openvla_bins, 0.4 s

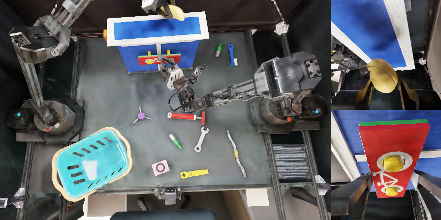R -17 -193 715, -48 -85 23, 0 26 97, 50. L 22 -327 615, 62 36 70, 25 -93 26, 30. Camera 814, -1 -25 -97

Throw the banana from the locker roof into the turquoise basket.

129 135 126 128 128 128 153 129 128 128 128 128 129 79
